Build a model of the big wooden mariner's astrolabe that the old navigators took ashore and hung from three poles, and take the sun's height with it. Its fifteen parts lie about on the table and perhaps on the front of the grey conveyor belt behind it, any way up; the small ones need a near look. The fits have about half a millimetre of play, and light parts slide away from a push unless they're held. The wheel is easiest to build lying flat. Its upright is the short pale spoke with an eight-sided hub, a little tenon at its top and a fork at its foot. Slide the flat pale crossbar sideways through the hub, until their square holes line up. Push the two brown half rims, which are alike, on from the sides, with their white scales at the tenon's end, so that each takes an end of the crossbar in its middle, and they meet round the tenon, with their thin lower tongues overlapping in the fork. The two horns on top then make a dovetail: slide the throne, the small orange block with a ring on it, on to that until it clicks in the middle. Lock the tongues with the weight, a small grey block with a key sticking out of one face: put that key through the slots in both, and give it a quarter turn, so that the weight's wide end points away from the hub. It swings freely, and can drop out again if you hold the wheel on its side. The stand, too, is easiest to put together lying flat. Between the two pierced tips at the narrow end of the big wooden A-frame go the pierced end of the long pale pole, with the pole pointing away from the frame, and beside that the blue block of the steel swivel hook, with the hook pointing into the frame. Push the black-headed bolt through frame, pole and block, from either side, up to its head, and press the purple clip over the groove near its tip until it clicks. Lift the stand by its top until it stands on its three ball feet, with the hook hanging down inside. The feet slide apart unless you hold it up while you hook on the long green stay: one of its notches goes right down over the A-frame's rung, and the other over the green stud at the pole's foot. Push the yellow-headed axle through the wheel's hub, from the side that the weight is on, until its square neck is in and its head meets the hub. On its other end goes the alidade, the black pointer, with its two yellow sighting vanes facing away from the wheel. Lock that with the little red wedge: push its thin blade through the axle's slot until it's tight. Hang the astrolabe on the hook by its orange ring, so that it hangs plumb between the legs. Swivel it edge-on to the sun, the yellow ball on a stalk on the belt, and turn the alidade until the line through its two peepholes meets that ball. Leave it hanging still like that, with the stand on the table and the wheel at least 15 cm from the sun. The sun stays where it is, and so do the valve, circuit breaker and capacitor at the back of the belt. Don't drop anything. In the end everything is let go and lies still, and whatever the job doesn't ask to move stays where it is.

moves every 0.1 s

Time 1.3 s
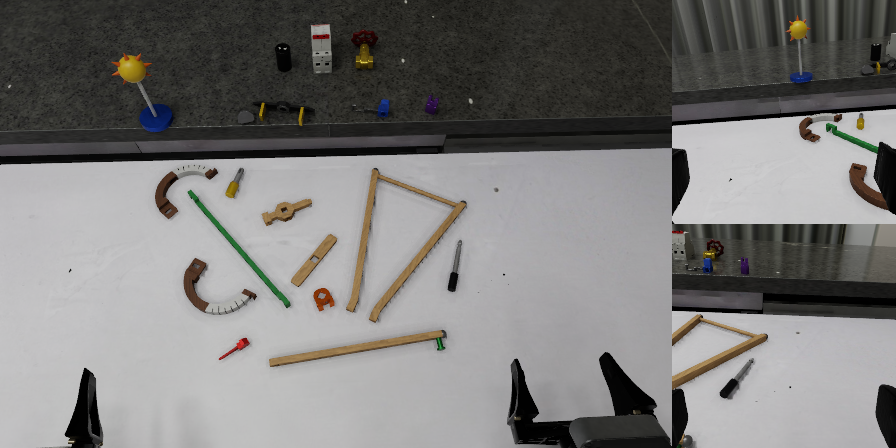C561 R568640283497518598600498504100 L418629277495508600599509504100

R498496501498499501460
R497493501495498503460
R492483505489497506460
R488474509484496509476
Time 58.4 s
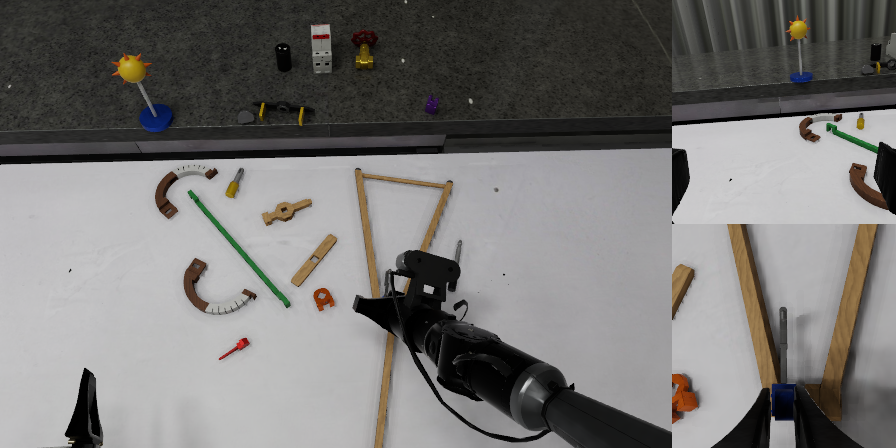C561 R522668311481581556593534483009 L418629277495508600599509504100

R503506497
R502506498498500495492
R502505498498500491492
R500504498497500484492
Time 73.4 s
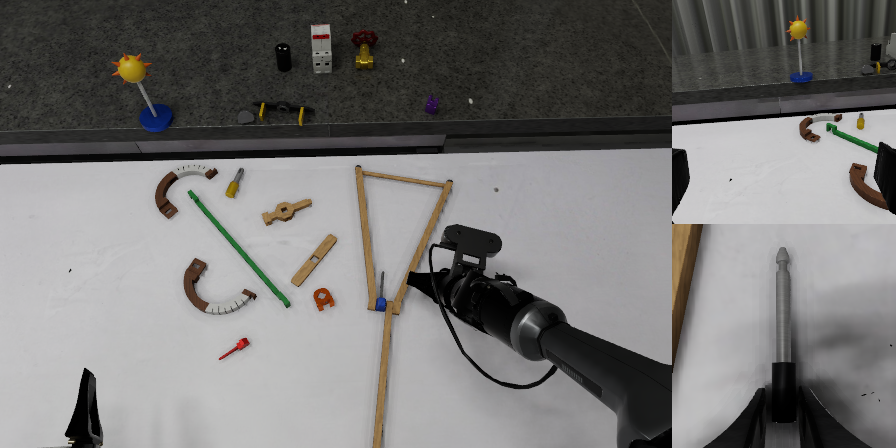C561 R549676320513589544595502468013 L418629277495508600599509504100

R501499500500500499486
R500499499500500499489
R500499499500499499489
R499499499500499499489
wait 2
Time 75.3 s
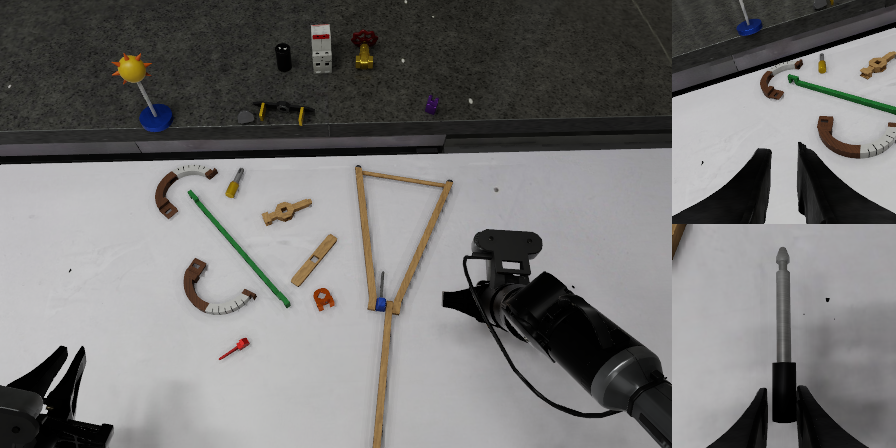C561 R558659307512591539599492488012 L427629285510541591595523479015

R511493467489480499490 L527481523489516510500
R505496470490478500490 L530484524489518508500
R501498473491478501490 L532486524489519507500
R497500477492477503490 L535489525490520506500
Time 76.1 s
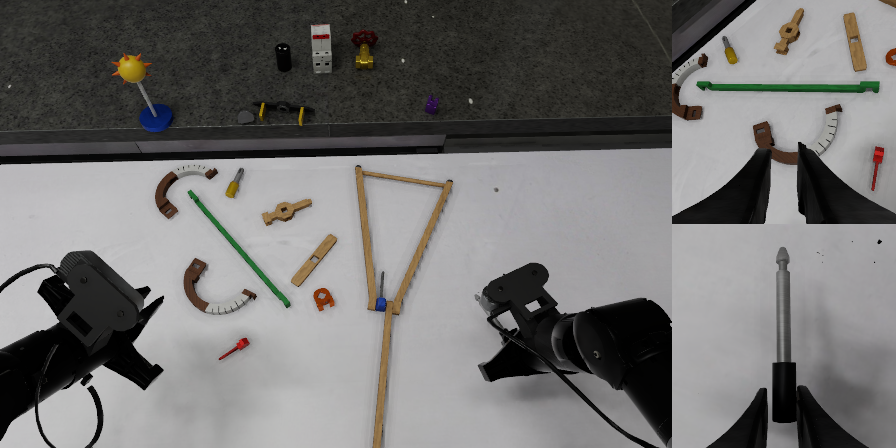C561 R560656291496597524591494541012 L446631302531570564573526436015

R486505493496478507490 L544497519492522501500
R488504497497485507490 L534493511495516499500
R488505499497486507490 L535493509496516498500
R487506500497485508490 L539495510495518498500
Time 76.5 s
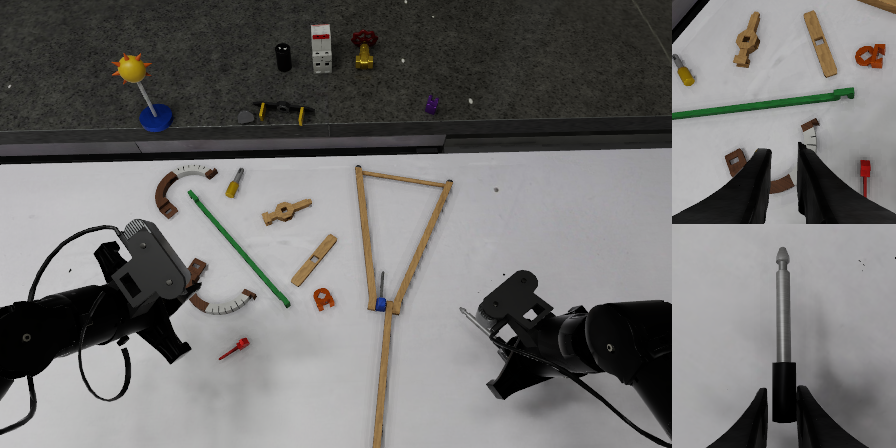C561 R558656289487597519580499559012 L456636308538577551559522423015

R487505501498487508490 L535492507496516498500
R486506504498487508490 L537493505496517497500
R485507506498486509490 L540495505496518496500
R486506506498488509490 L537493503496517495500
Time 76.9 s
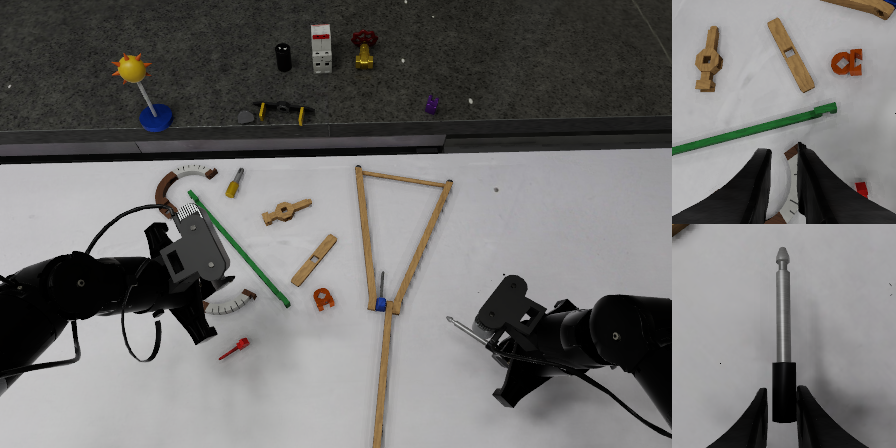C561 R556657289480597516568502573012 L465642313544581539546518413015

R486505509499487510490 L539494502496517494500
R485505512500486510490 L542494501496519494500
R486505512500488510490 L540491499496518493500
R485506514501488510490 L542492497496518492500
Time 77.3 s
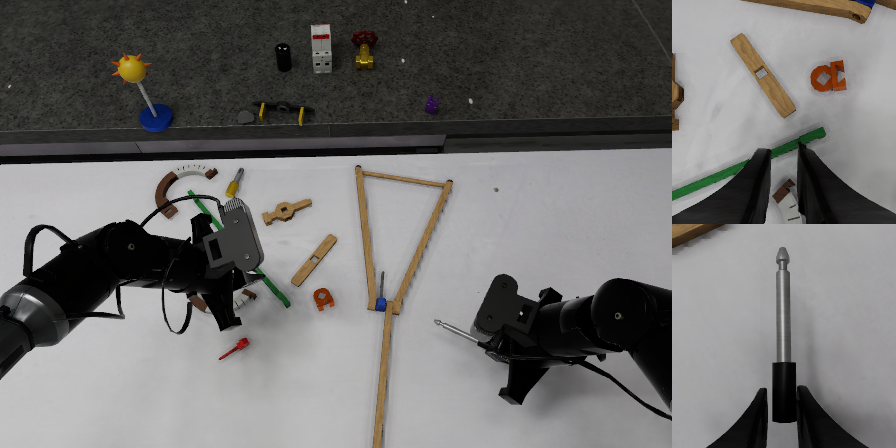C561 R554658291472595513553504584012 L474650317549583527531512406015

R485507517502488511490 L544493496496519492500
R486506517502489511490 L542491495496518491500
R487507521503489512490 L543491492496519490500
R488509524504489512490 L544491491496520489500
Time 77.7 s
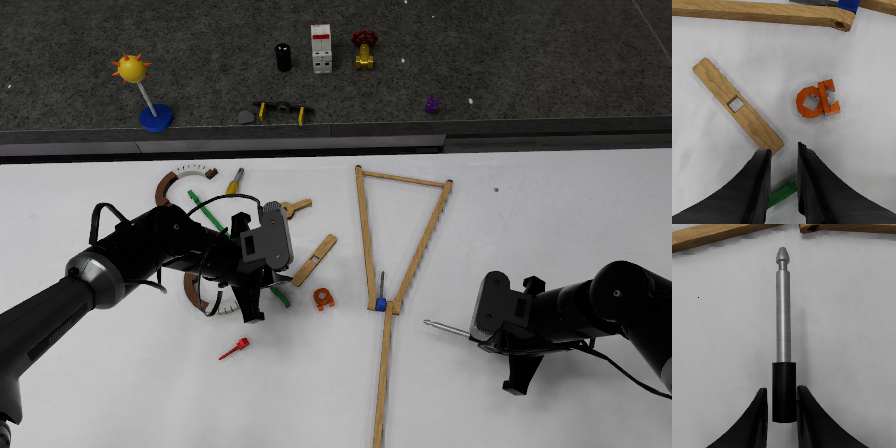C561 R552661295464593509538505592012 L483659319553583515517507402015

R488509524504490512490 L543488490496519489500
R489511524505492511490 L544488488496519488500
R491513525504493511490 L545488486496520487500
R492513524504495510490 L544486486496520487500
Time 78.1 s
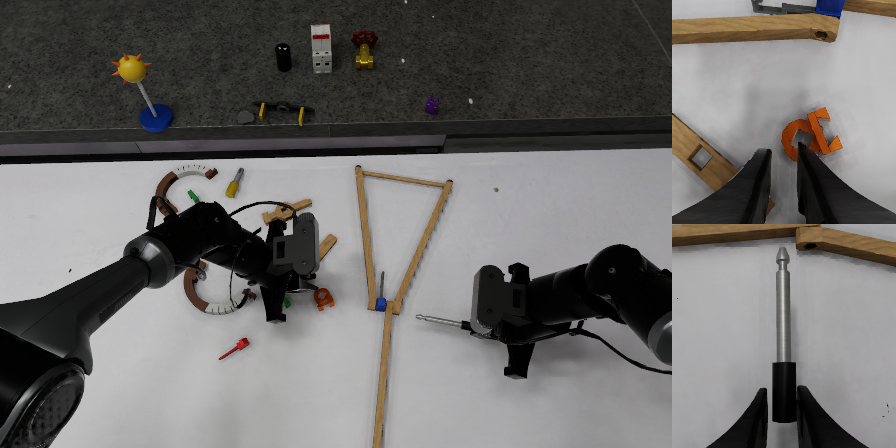C561 R551665301457590508523503597012 L492670319557582502501502400015

R491514520502498509490 L540482484497518487500
R491513515501501508490 L536476484497516486500
R491511511500503508490 L533471485497514486500
R491509509500504507490 L529471484497513487500
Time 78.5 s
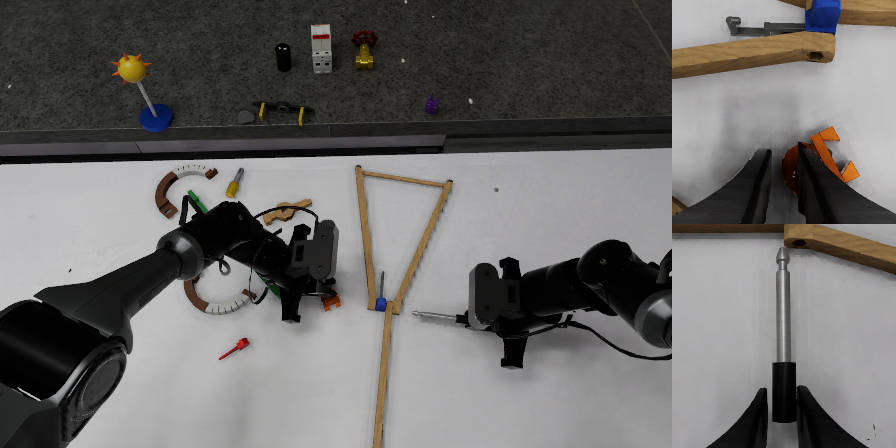C561 R551670305455589508518500598012 L499675320561579495490501401014

R491506506499504507490 L524471482496511489500
R491507504498505507490 L520472481496510491500
R491508502497505507490 L519474480496509492500
R491509501497505506490 L518475480496509492500
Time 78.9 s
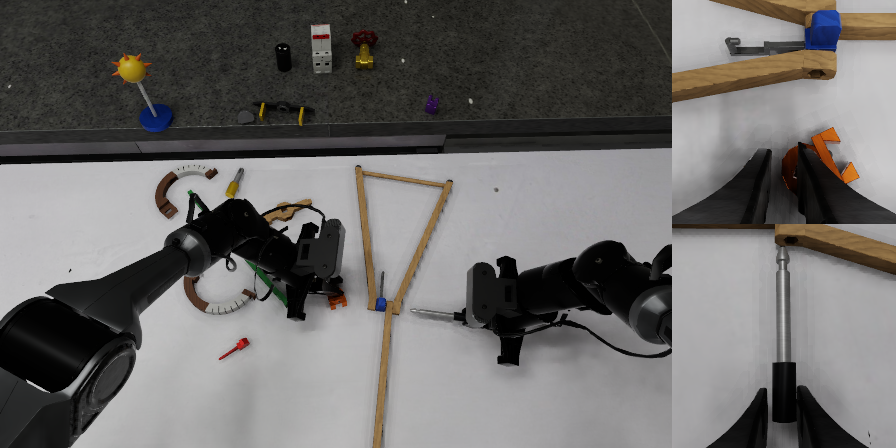C561 R550672306454588509518499598012 L502675320563577493487502401014

R490510500497505506490 L518476479495509492500
R490509500497505506490 L517477479495509492500
R490508500497504507490 L515477479495508493500
R489507500497504507490 L514477479495508493500
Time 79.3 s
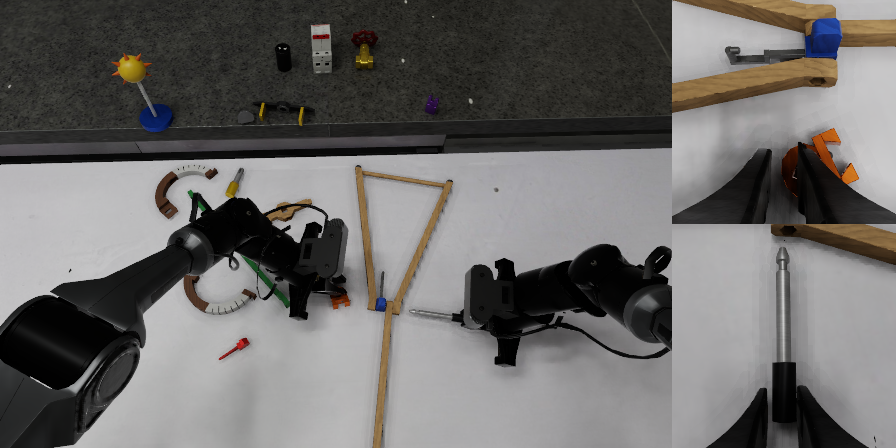C561 R550675306454588509519499598012 L503675320564576492485502401014

R489505499497504506490 L514477479495508493500
R490503499497504506490 L513477479495508493500
R490501498497504506490 L513477479495507494500
R490501498497504506490 L513477479495507494500
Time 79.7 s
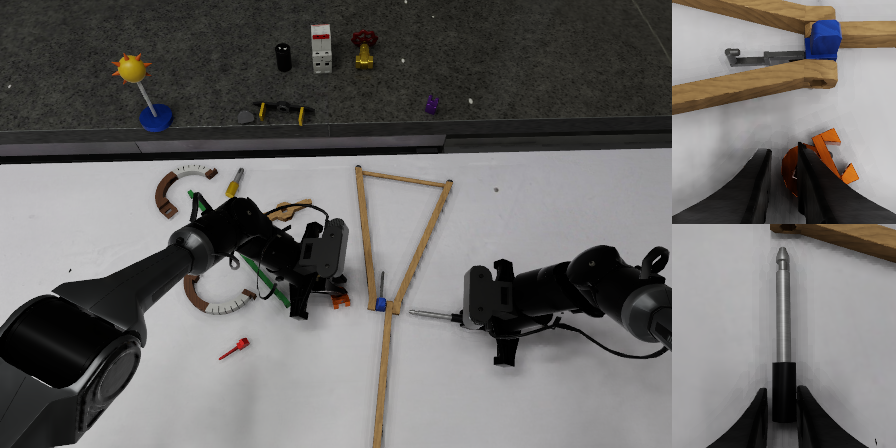C561 R551676306454588510519499598012 L503675320564576492485502401014

R490501498497504506490 L513477479495507494500
R490501499497504506490 L513477479495507494500
R491500499497504505490 L513477479495507494500
R493500499498502504490 L513477479495507494500
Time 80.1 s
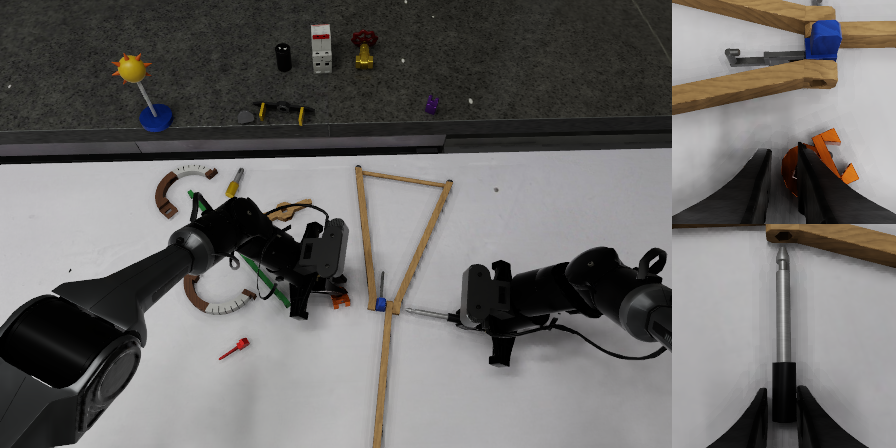C561 R549676306452587510522501598012 L503675320564576492485502401014

R495499498499501503490 L512477479495507494500
R497499498 L512477479495507494500
R498499498 L513477479495507494500
L513477479495507494500
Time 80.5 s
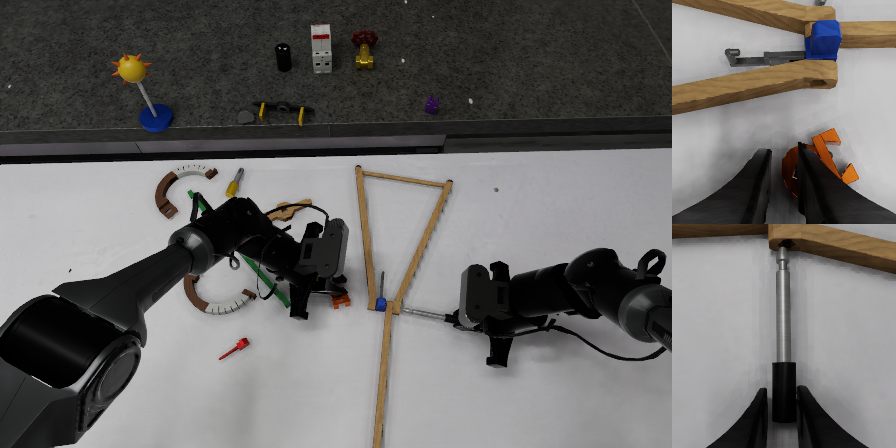C561 R548676306450586509522502597012 L503675320564576492485502401014

L512477479495507494500
L512477479495507494500
L512477479495507494500
L500500500500500500500
hold
L501497497
L501497494
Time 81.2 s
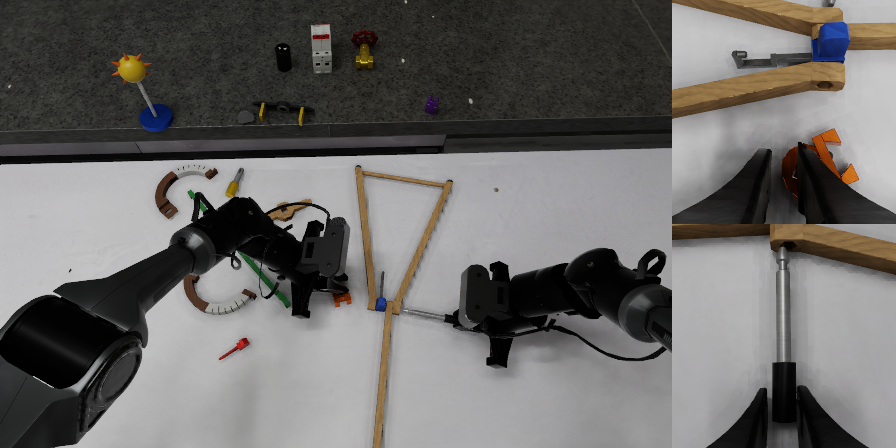C561 R548676306450586509522502598012 L504675321564576493486504401014

L501498492498502499500
L501498492498502499500
L499498493498502499500
L497498493498502499500
L494497494498502499500
L491498495498502499500
L488498495498502499500
L485498496498502499500
L483498497498502499500
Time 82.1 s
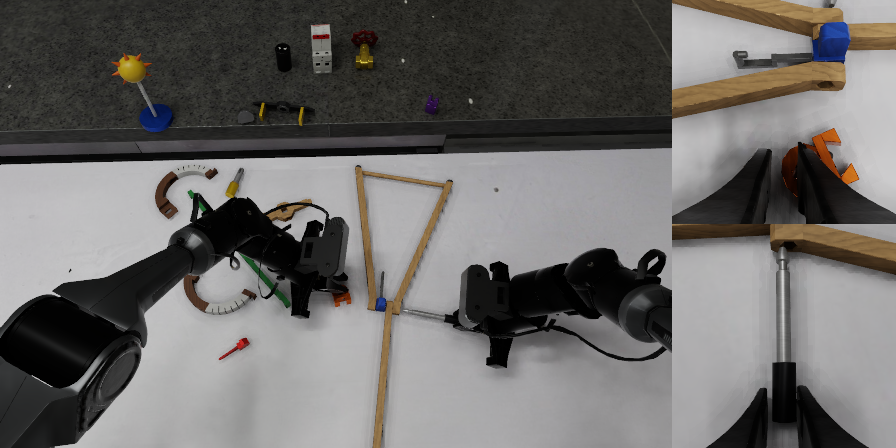C561 R548676306450586509522502598012 L504675321565576494486504401014

L481497497498502500500
L479497496497502500500
L479497495497503500500
L481491494497503500500
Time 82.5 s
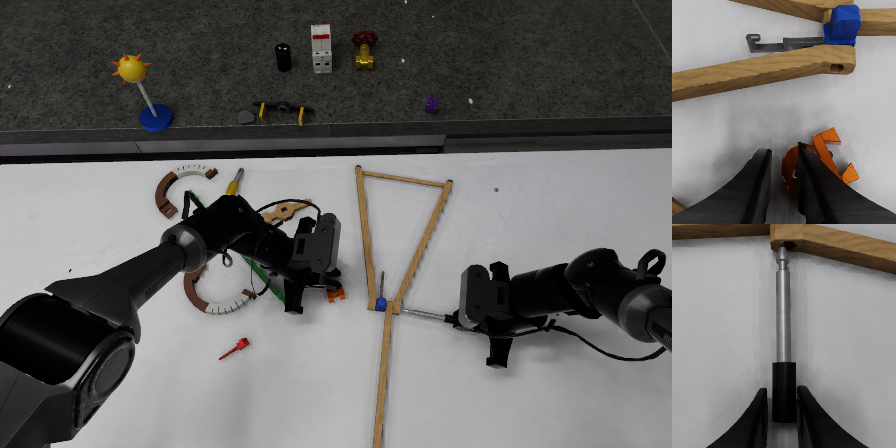C561 R548676306450586509522502598012 L501675323565576495488505401014

L485485492497504500500
L488480490497504500500
L491474488496504499500
L499473484495505497500
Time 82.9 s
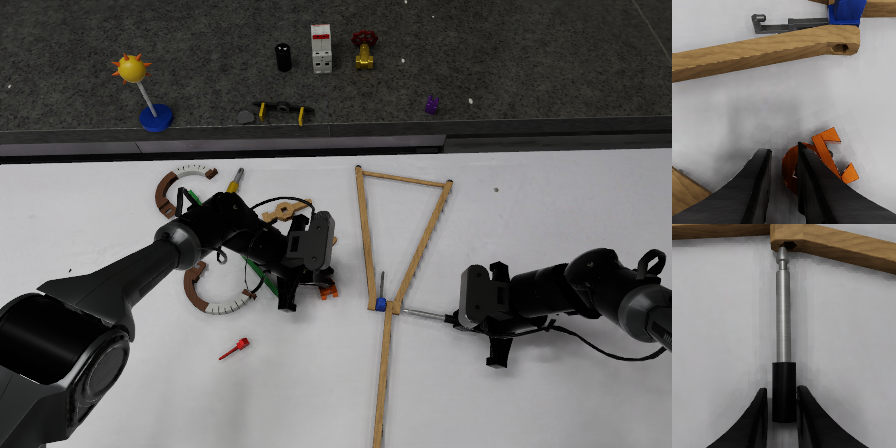C561 R548676306450586509522502598012 L498675324563578496488505401014

L506472480495506496500
L514473475494508494500
L519474471493509493500
L517474473494509493500
L521475470493510493500
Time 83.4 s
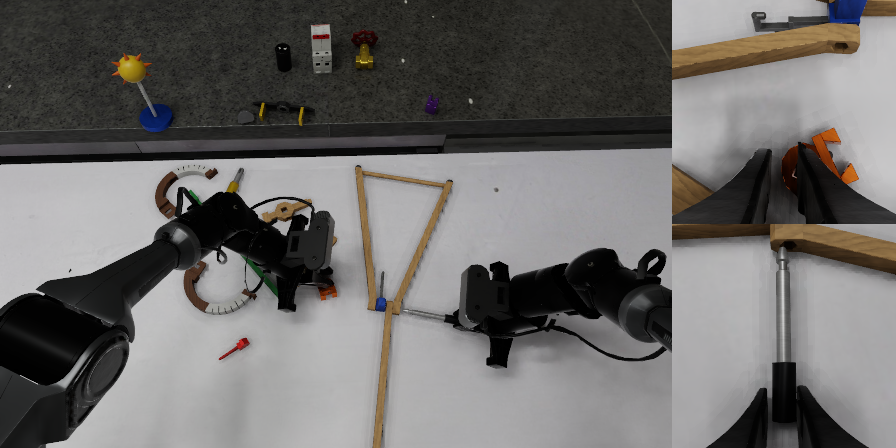C561 R548676306450586509522502598012 L498675324562578496488504401014

L524475468493510492500
L524476467492510492500
L523476468492510492500
L520476470493509492500
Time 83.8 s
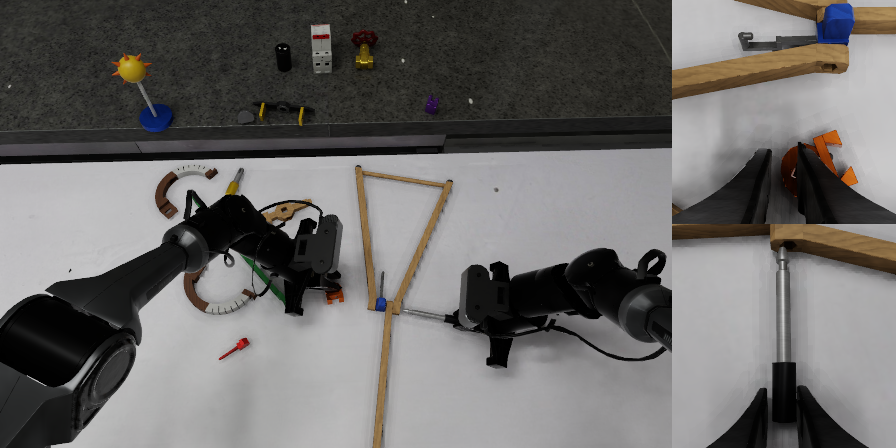C561 R548676306450586509522502598012 L501675322564577494487503401014

L519476470493509492500
L520477469493509492500
L520477468492510493500
L518477469492509493500
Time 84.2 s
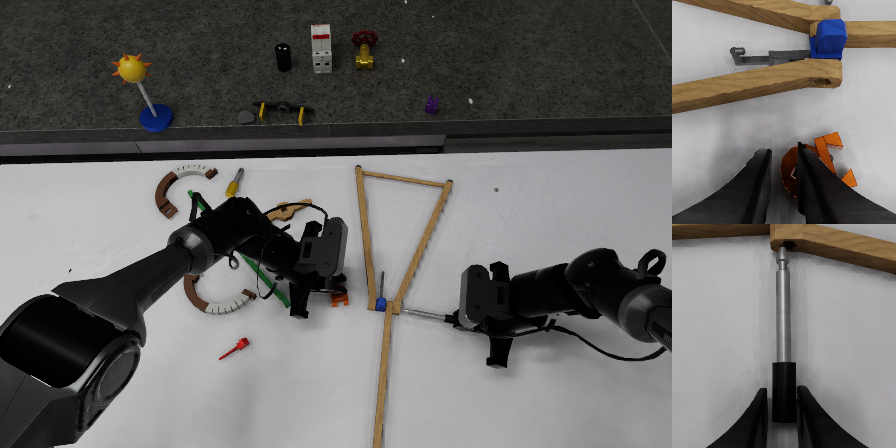C561 R548676306450586509522502598012 L503675321565576493486503401014

L516477471493509493500
L514477472493509494500
L514477472493509494500
L514477473493509494500
L513477473493508494500
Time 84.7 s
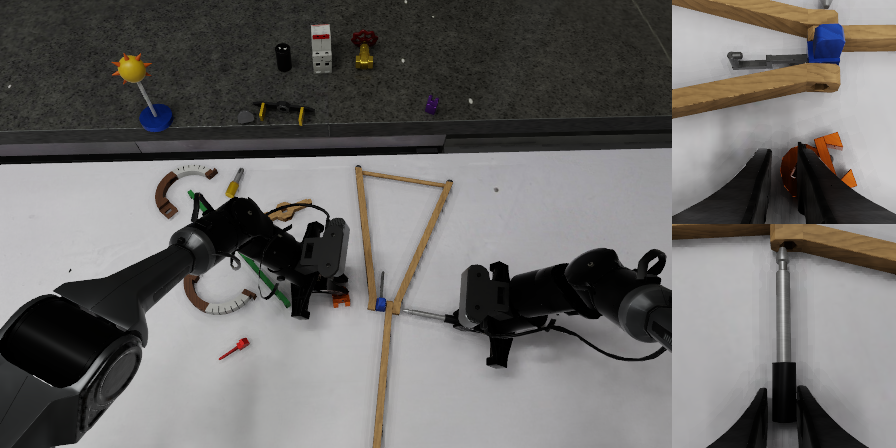C561 R548676306450586509522502598012 L504675320565576492485502401014

L513477473493508494500
L513477473493508494500
L513477473493508494500
L513477473493508494500
L513477473493508494500
L513477473493508494500
L513477473493508494500
L513477473493508494500
L513477473493508494500
L513477473493508494500
L500500500500500500500
hold
L502497497
L502497494
